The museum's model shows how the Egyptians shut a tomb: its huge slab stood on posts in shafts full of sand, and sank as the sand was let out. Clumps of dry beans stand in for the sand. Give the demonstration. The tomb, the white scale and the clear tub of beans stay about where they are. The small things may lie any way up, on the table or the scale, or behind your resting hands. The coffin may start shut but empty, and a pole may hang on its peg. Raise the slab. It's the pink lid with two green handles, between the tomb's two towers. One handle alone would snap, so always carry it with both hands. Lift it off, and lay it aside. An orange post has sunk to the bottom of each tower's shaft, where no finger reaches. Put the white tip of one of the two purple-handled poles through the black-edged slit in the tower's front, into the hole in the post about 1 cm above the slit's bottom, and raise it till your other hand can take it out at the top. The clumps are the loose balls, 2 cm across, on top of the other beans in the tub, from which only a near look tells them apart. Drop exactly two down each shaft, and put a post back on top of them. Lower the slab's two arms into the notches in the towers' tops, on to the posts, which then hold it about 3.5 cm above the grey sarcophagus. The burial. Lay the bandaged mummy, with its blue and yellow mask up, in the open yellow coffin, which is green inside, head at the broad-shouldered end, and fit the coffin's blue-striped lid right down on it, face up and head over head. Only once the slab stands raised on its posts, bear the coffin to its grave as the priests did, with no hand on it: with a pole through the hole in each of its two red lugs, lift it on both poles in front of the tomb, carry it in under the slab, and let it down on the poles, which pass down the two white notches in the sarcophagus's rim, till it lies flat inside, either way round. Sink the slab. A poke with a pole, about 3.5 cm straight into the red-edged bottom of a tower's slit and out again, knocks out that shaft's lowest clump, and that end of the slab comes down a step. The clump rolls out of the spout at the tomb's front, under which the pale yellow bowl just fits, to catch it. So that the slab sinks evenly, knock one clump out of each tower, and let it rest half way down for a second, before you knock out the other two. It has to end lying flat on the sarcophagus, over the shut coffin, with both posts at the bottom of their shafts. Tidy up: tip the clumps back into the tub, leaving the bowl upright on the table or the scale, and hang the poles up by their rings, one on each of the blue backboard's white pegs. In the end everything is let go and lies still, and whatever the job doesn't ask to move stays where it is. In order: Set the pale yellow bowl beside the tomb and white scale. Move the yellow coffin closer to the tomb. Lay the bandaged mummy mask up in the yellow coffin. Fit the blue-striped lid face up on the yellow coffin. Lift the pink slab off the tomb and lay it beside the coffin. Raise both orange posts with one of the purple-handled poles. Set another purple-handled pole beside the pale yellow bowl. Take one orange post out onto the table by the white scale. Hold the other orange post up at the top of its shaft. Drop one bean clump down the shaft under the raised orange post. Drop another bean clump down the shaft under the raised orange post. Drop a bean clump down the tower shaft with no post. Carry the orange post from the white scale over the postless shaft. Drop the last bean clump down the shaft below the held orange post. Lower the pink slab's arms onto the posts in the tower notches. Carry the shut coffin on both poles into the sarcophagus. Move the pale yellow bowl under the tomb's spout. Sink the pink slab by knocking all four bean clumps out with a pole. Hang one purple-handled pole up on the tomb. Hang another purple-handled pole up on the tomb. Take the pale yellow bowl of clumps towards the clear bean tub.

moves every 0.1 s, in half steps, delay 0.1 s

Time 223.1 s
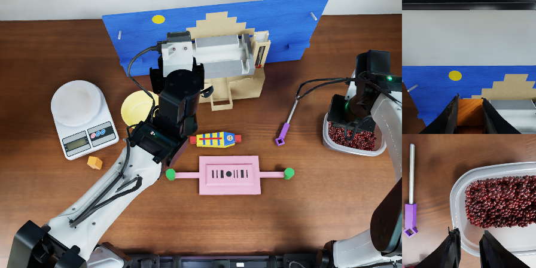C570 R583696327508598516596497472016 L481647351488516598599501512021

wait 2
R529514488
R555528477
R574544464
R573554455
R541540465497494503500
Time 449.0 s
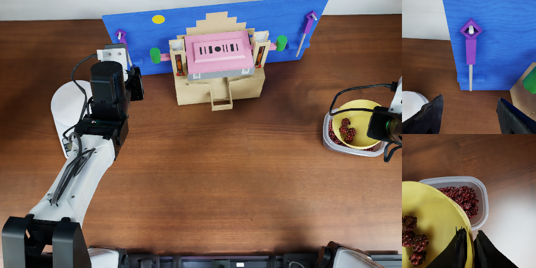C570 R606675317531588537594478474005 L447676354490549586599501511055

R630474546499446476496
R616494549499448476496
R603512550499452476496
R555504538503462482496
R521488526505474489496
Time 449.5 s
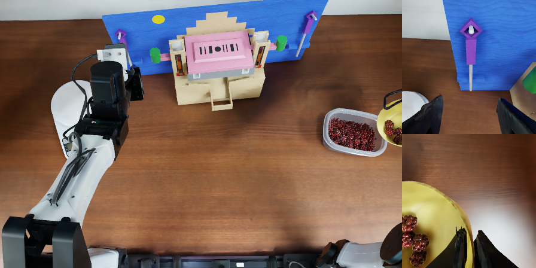C570 R632680322532587538594466499005 L447676354490549586599501511055

R500468522509484493496
R500466522513490495496
R500466522512494496496
R500466520512494496496
R500470515512496498496
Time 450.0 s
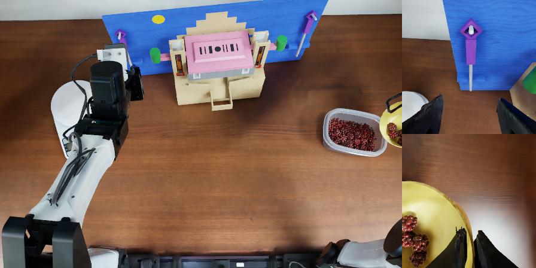C570 R632680323531586540593464504005 L447676354490549586599501511055

R500478511508498497496
R500484504
R499486502
R499488502
R500490500
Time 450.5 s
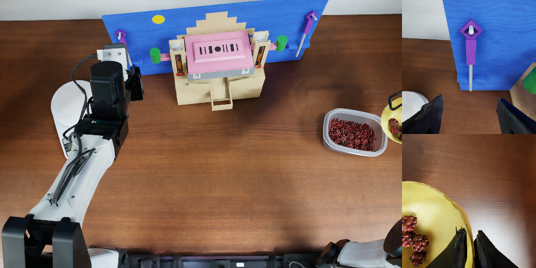C570 R632678325531585543593464505005 L447676354490549586599501511055

R500492500
R500494500
hold
hold
hold
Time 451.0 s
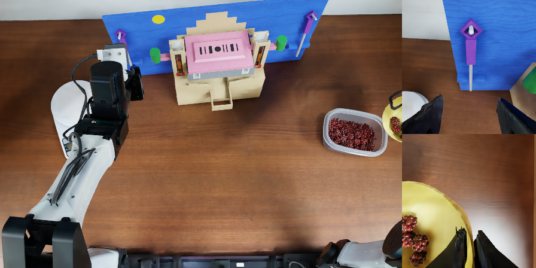C570 R632677325532584544593463504005 L447676354490549586599501511055

hold
R496498498500500494496
R492496499500500485496
R483490495500502470496
R467500486494502458496
R463512480490506452496
R468518473487510447496
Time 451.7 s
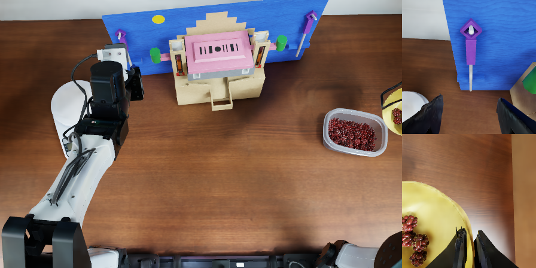C570 R628670328545573552584446503005 L447676354490549586599501511055

R472522469485512442496
R473524467484514439496
R472522464482514438496
R472522462483516437496
R471520460484516435496
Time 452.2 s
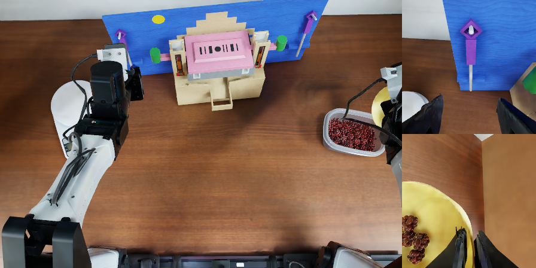C570 R617668330570546555556417499005 L447676354490549586599501511055

R470520457482518434496
R468520456478520434496
R467520456476520433496
R467528456474522433496
R467546456467522434496
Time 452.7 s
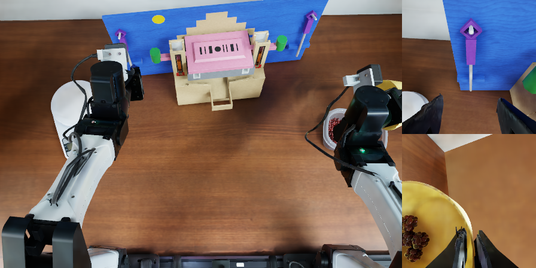C570 R606661329583507555520403483005 L447676354490549586599501511055

R477564458453524446496
R485570463445522455496
R496562472450518470496
R500558480453512483496
R501552483462508488496
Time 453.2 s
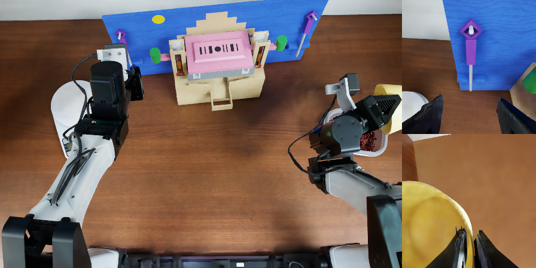C570 R602663326587490548495401487005 L447676354490549586599501511055

R500544485473504493496
R499544487478504495496
R498544488479502498496
R499534491484502498496
R500520494492502499496
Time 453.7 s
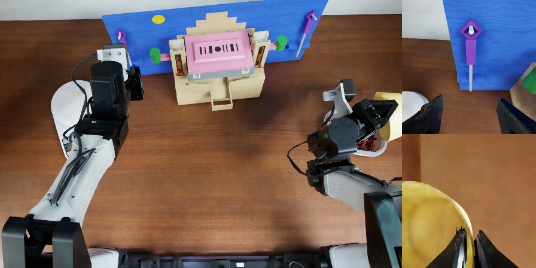C570 R602667325588492547492400499005 L447676354490549586599501511055

R501512498
R500504500
hold
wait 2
R513500501500500515496
R528502501499498528496
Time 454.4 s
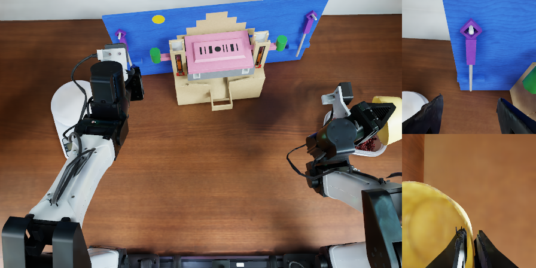C570 R602672324588498547491401512005 L447676354490549586599501511055

R557478504522500561496
R580450516546506591496
R587448526560512610496
R580458538563512618496
R567482541552508619496
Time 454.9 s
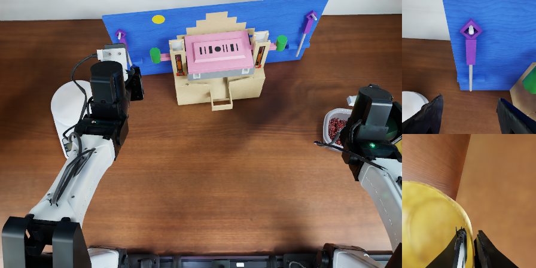C570 R619674320582544537539410520005 L447676354490549586599501511055

R558498544541504619496
R543518546533498618496
R533524544529496618496
R485492520526494600496
R442456498526492578496
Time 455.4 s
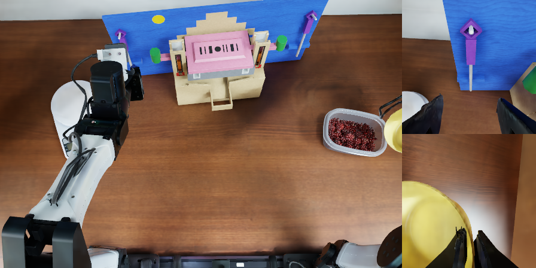C570 R633679320542584533588453507005 L447676354490549586599501511055

R398440470525492558496
R382442451526494546496
R373464430522496540496
R369498415513498540496
R378540419508498542496
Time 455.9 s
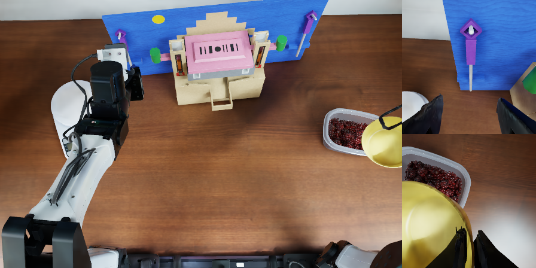C570 R614676308509591539599486510005 L447676354490549586599501511055

R385564424506498544496
R400588434506500544496
R411600448508498542496
R434604466508498538496
R446602478509496536496
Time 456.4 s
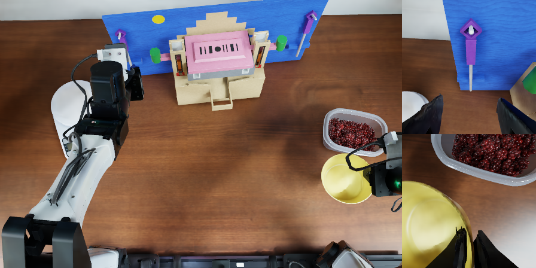C570 R593699291484592537599513511005 L447676354490549586599501511055

R466574492509496525496
R475554498508498518496
R487536505508498512496
R490532504507500509496
R490524502506500511496
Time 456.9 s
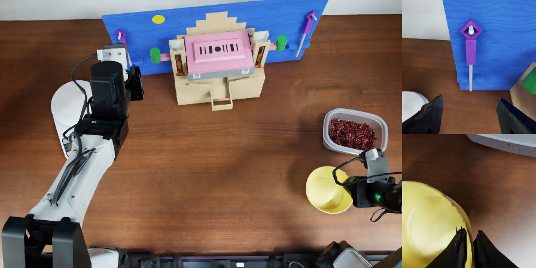C570 R590712290477590538597520513005 L447676354490549586599501511055

R491516501505502509496
R492504503505502509496
R492500503506502507496
R493500501506502507496
R493500501506502507496
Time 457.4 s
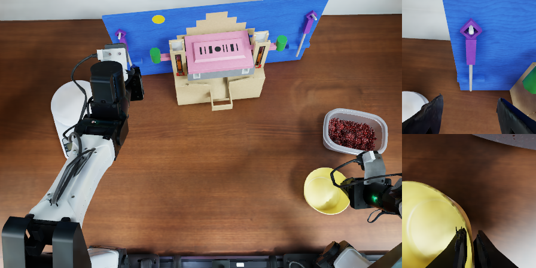C570 R589715290476589538597521513005 L447676354490549586599501511055

R493500501504502506496
R494500500504502506496
R494500500504502506496
R494500500504500506496
R494500500504502506526
R493500501504502506526
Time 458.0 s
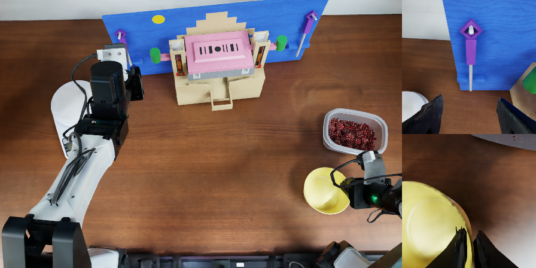C570 R589715290476589539597521513009 L447676354490549586599501511055

R493500501504500506517
R498496504
R499496502
hold
R507486499
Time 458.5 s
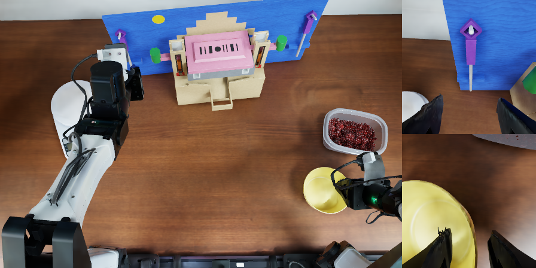C570 R588715290474587541596523513030 L447676354490549586599501511055

R512472496
R525442491
R544414494505500493500
R549410497509498489500
R543420496510496487500
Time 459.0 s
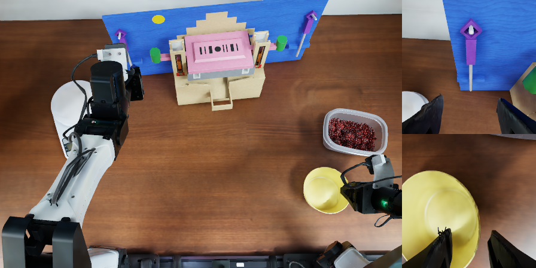C570 R591706286470588538595528510030 L447676354490549586599501511055

R529448499509494489500
R519466506507494488500
R514478508506494490500
R512480507506498492500
R512480507505498493500
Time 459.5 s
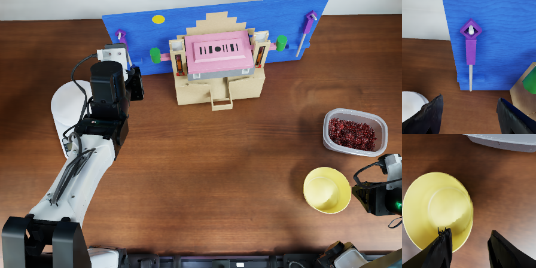C570 R593702285471587539596526512030 L447676354490549586599501511055

R512480507505498493500
R510484506503500493500
R505490504
R502496501
hold
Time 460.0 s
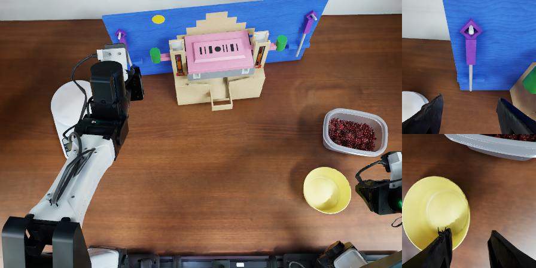C570 R595700286474587542597522514030 L447676354490549586599501511055

hold
hold
hold
hold
hold
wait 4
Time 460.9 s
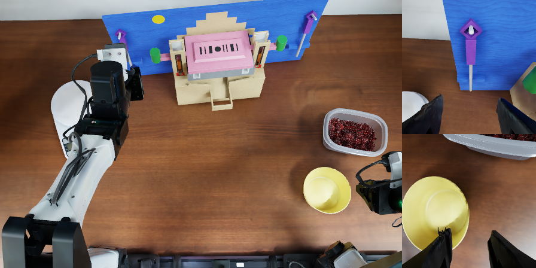C570 R595700286474588541597522513030 L447676354490549586599501511055

hold
hold
hold
hold
hold
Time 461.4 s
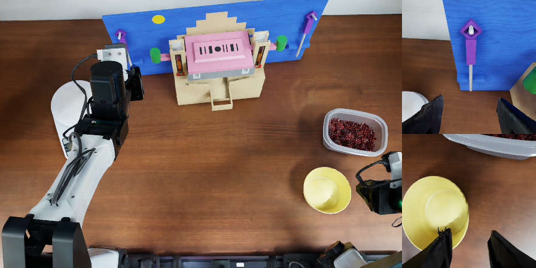C570 R595700286475588541597522512030 L447676354490549586599501511055

done
